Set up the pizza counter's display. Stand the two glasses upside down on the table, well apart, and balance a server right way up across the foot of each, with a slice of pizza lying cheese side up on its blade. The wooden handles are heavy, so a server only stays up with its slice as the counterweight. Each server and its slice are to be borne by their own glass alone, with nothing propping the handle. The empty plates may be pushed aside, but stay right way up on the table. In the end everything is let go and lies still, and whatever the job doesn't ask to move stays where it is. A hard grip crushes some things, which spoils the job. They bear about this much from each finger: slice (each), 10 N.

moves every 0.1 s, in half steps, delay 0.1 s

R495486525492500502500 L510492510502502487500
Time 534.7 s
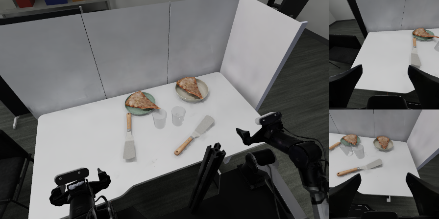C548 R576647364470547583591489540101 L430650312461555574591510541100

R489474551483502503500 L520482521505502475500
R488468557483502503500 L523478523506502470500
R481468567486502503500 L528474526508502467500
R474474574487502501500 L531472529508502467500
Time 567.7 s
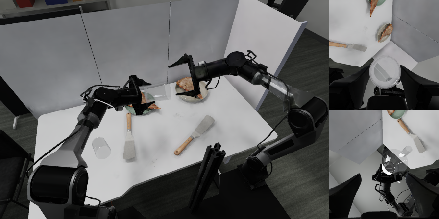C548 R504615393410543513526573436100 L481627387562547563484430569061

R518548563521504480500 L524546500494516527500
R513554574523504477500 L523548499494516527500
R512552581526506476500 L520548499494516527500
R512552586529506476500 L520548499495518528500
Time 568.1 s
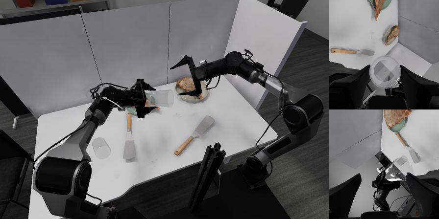C548 R506622401415550518533575443100 L484634387559558556499431572061

R511536566521506483500 L514534500495514521500
R511538566521504483500 L513534499495512521500
R515542571524502480500 L513536499497514522500
R517550582527502475500 L514542500496516527500
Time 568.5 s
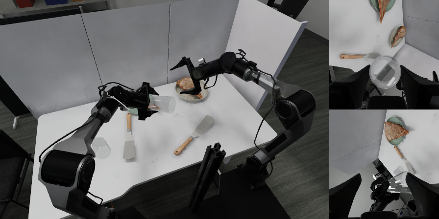C548 R507629409420556524539577450100 L486640387556565551511433573061

R521554587528502473500 L514546500497516529500
R524554586528500473500 L513546502499518530500
R525552585528500473500 L513544502499516530500
R526552583528498473500 L511544502499516530500
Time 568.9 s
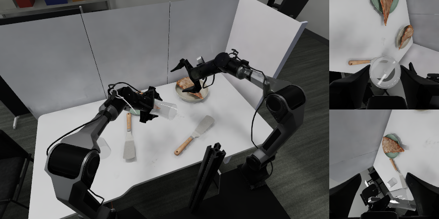C548 R510637420428562531550577460100 L488647387551573546527436572061

R529554582529498471500 L511542502499516530500
R529552578526498472500 L509540504500516529500
R532552577526496472500 L508538506501516530500
R532552577527494470500 L508538506502518533500
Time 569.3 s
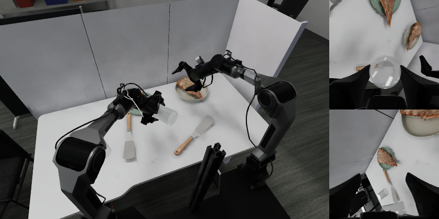C548 R514648432437568538562573472100 L490655387542581540544443569061

R531548575526494472500 L508536506501516530500
R533550573525492471500 L507534507503516531500
R536552575526492469500 L506534509503516531500
R535548570525492471500 L506530509504516529500
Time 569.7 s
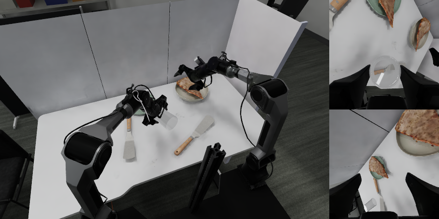C548 R518657442446572543574565483100 L492661388532587538559451564061

R538550569525490471500 L507530512506516531500
R538550569526488469500 L508528513507518532500
R535546565524488473500 L508524513507516529500
R538548565523488470500 L508524513507516529500
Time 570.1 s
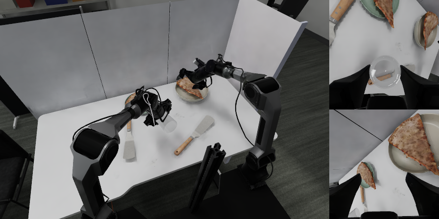C548 R522665450453575547583556493100 L493666389523590537570458557061

R540550566523486470500 L510524514509516530500
R535544558522488471500 L510520514508514527500
R537546559520486470500 L511518515510516528500
R540550561521484469500 L512518518510518531500
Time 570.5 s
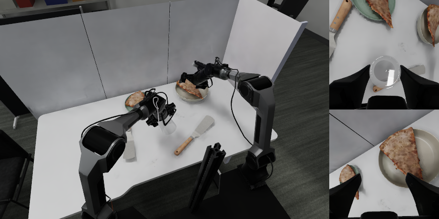C548 R527675458461577551590543504100 L495670390514591538581468549061

R537542556519486472500 L510514517510516528500
R538546555520484470500 L514512519512516528500
R539550556521480469500 L518512520514518529500
R534542550518482474500 L516508518514514526500
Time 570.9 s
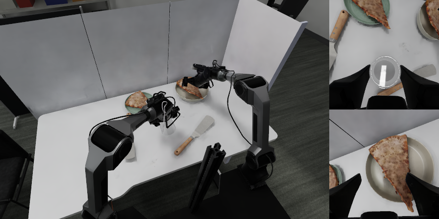C548 R533685465469578554595526517100 L497674392503591542590479538061

R524522536514490483500 L519510518515516527500
R513502523510496492500 L523512520516518530500
R505492518508498496500 L524518521517518528500
R503492517507500497500 L524524521516516526500
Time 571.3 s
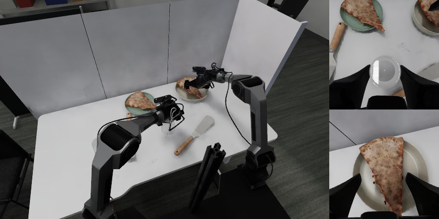C548 R536690468473579556596517524100 L501678395495588548596491527061

R504492515506500499500 L516514516513510516500
R504496512 L513514513510506510500
R503496509 L512514511508504506500
R503498507 L512518508507504505500
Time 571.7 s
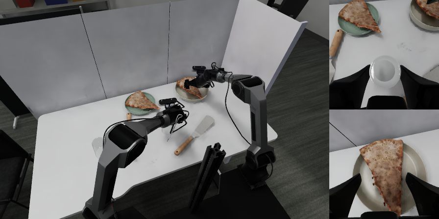C548 R536689469473578557596515524100 L503681396490585552598498521061

R502498504 L511516505505504503500
L508516503
L506516502
L506518502
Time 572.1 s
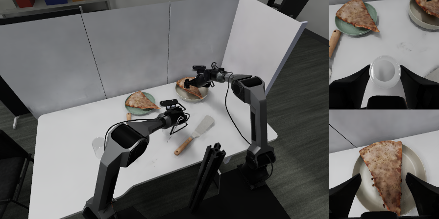C548 R536689470473577558596515524100 L503684397490584553598499520061

L504520501
L504516501
L504510501
L503508499
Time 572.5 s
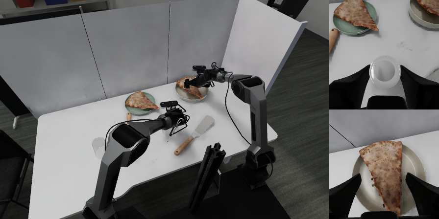C548 R536689470473577558596515524100 L504686397490584554598499520061

L504508498
L504508498
L504508498501500503539
L501506498499500502539
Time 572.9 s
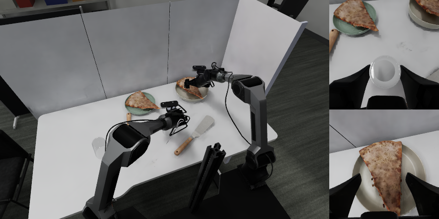C548 R536689470473577558596515524100 L504686397490583554598499520067

L501504498500500500527
L500496500500500500508
L501494503
L501492503
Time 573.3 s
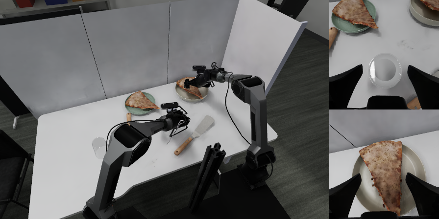C548 R536689470473577558596515524100 L504688397489584554598500520099

L501492503
L501494503
L501494503
L502494501
L502494501
L502496501
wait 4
L501470488
L503440478
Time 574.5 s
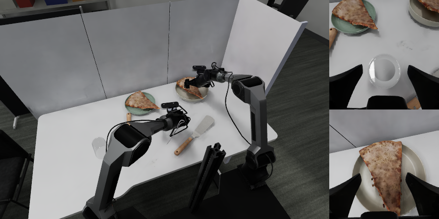C548 R536689470473577558596515524100 L504687397490584554598499520099

L492418476
L482414480496498502500
L457428500489498505494
L437444515484498506494
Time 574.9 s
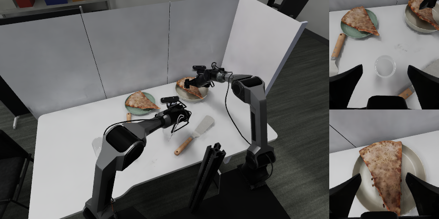C548 R536689470473577558596515524100 L504674394491584554598499519098

L420476528481500506489
L409500535479500505489
L421514531481502504489
L426528530482502502489
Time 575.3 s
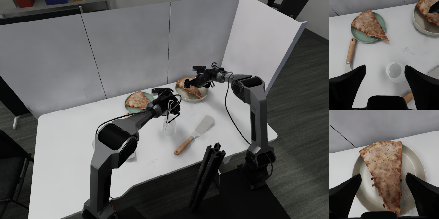C548 R536689470473577558596515524100 L492669399489588546598503519084

L428542528482504502489
L426554527480504501489
L448544520486502500489
L448542523489502498490
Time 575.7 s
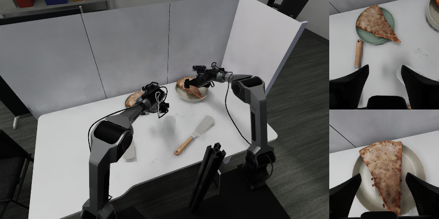C548 R536689470473577558596515524100 L482673402489592538598505517070

L443544524489502498494
L432550529489504498500
L445544521491502496500
L440542520492500494500
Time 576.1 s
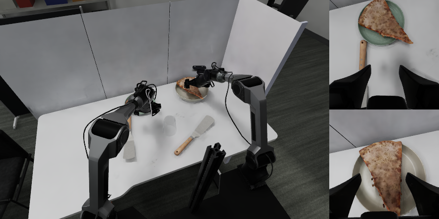C548 R536689470473577558596515524100 L472679406490594532599505515061

L436542519492500494500
L430548520492502494500
L443542517493500495500
L448536513
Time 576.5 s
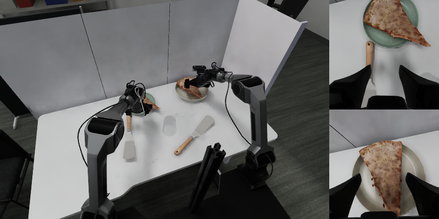C548 R536689470473577558596515524100 L462685408493596527599503515061

L453530512498500496500
L460528509
L464530507496500495500
L469528503
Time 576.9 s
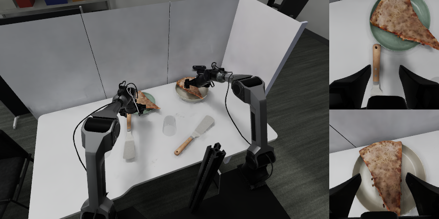C548 R536689470473577558596515524100 L455687410496596527599501514061

L473528501
L476524503
L476522503
L479524503497500498500
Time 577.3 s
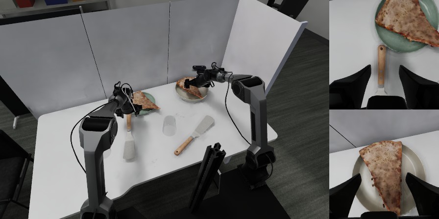C548 R536689470473577558596515524100 L451689411497597526599500515061

L478524500
L483520500
L487516501
L492514502
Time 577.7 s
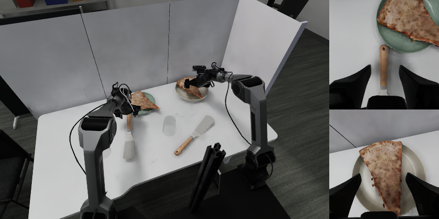C548 R536689470473577558596515524100 L449691411498597525599499514061

L492514502
L494514501
L494514501
L496510499
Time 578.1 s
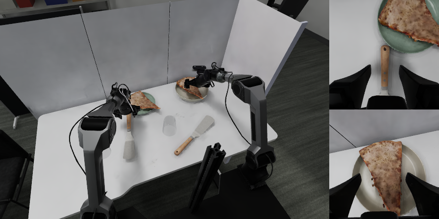C548 R536689470473577558596515524100 L449691411498597525599499514061

L497506501
L498504499
L498504499
hold
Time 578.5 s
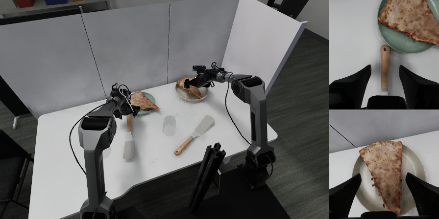C548 R536689470473577558596515524100 L449692411498597525599499514061

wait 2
R501510503 L501518498497500501494
R504520505501500498500 L500534500497500501494
R505520503 L500532500497500501489
R501528503 L498530499497500501489
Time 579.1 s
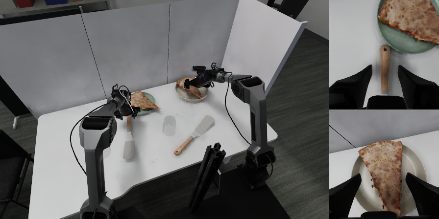C548 R536690471473577558596515524100 L449695411498597524599499514054

R498534499499498497500 L499526497497498501490
R498534499 L499520497499498502495
R498532496 L499520497
R498528496 L497520498
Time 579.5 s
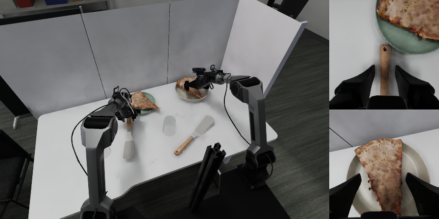C548 R536694471474577559596515524100 L449699411498597523599499514042

R498526496 L497520498
R496520495 L497516498
R497522493 L497510498
R497522493 L495504497
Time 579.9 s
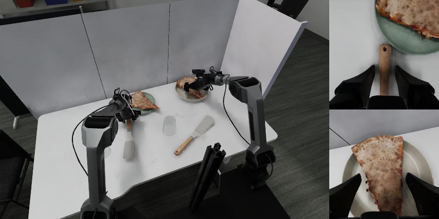C548 R536696471474577559596514524100 L449701411498597523599498514042

R499526494 L495502497
R497522493 L495502497
R497516493 L497500498
R497510493
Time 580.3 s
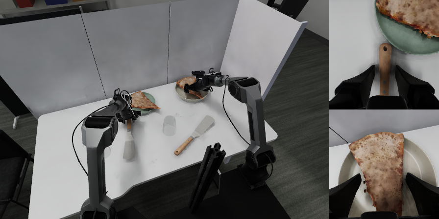C548 R537698471474577559596513525100 L449702411498597523599499515042

R496508495
R496508495
R498508496
R499506497
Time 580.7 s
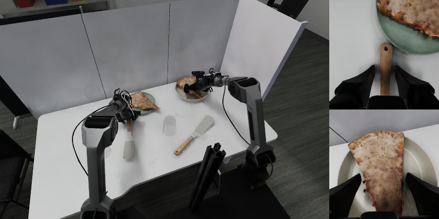C548 R537699471474577558596514525100 L448702411497597523599499515042

R499504497
hold
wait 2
R500498500501500498495 L500500500500500500495
R500498500501500498495 L500500500500500500495
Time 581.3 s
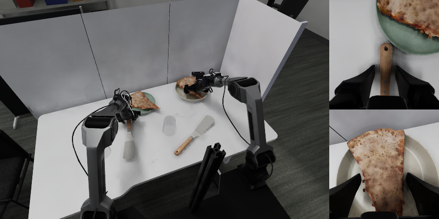C548 R537700471474577558596514525100 L448702411497597523599499515042

R500498500500500500494 L500500500500500500494
R500498500500500500494 L500500500500500500494
R500498500500500500494 L500500500500500500494
R500498500500500500494 L500500500500500500494
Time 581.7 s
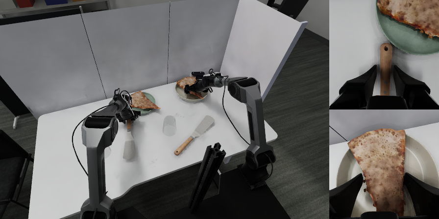C548 R536700471474577558596513525091 L448702411497597523599499515033

R500498500500500500494 L500500500500500500494
R502498501500500500494 L500500500500500500494
R502498501500500500494 L500500500500500500494
R500500500500500500495 L500500500500500500494
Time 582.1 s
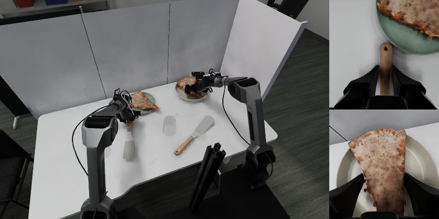C548 R536700471474577558596513525087 L448702411497597523599499515025

R500498500500500500495 L500500500500500500494
R500498500500500500507 L500500500500500500495
L500500500500500500495
L500500500500500500507
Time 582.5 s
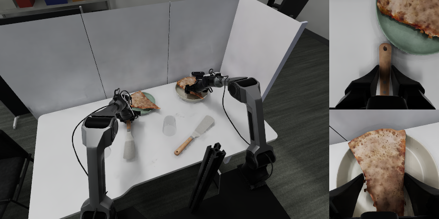C548 R536700471474577558596513525087 L448702411497597523599499515023

hold
hold
hold
R502474501 L500488500500502500500
R504456501 L501478498
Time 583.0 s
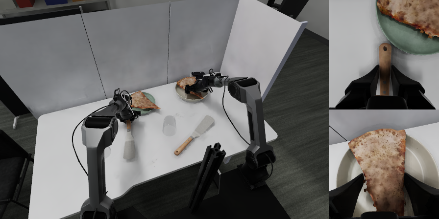C548 R536700471474577558596513525087 L448702411497597523599499515023

R504450501 L503476499
R498436506 L502462501
R496428509506500502500 L501448503
R496442509506500502500 L500446507
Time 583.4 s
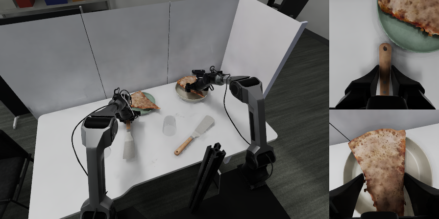C548 R537696469474579556596513525087 L448701410497598521599500515023

R496460509506500502500 L500450510
R496476509 L502458508
R499482509 L503464507
R499482509 L502464508
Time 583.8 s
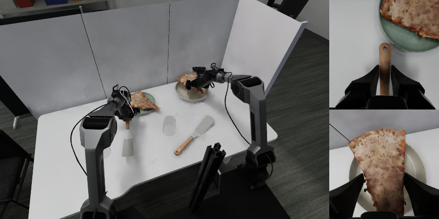C548 R537691469474579556596514525087 L448695410497598521599500515023

R498482511 L502466508
R497482508 L502470508
R498486506 L503476509
R498492503 L503480509
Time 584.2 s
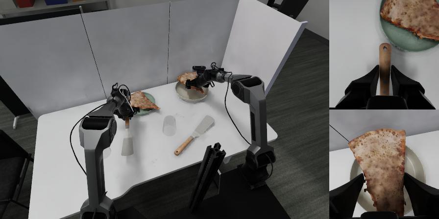C548 R537690470474578557596514525087 L448693409496598521599500515023

L503480509
L504480508
L503484507
L502490504
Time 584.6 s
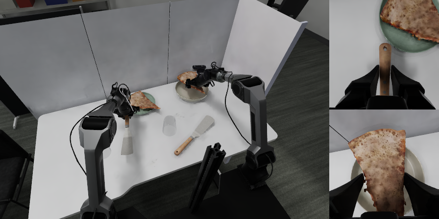C548 R537689471474577558596513525087 L448692410496598522599500514023

L503496502
hold
hold
hold
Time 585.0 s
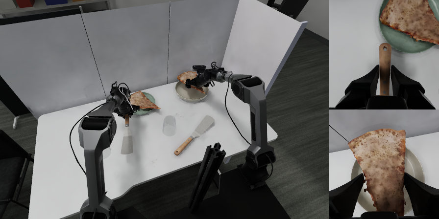C548 R537689471474577558596514525087 L448691411497597523599500514023

hold
R479492485500496500500 L476482496502490501500
R458484473500490500500 L452462492503480502500
R441478462500488500500 L437448489505474503500
R435482453498486499500 L428444482507470505500
R437492450495486497500 L425446478505470506500
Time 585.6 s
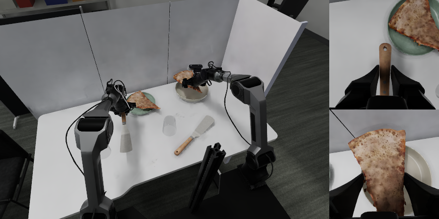C548 R529685468471576558594514530087 L442685410495597525597499523023

R438498448495486497500 L428448475504470508500
R459502460495490497500 L447468478501478506500
R460500459497490498500 L448470474501476506500
R457498454497488498500 L441468469501474506500
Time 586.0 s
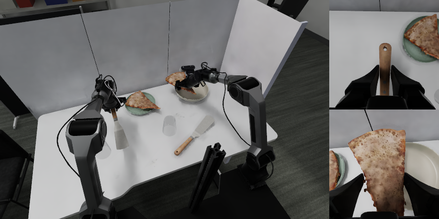C548 R519683461467576555592513537087 L432675408489596528593500537023

R448498445495486497500 L433460464503470507500
R460500459497490498500 L450472473501478506500
R459500453495490497500 L447478468503476507500
R456500448497488498500 L439482461503472507500
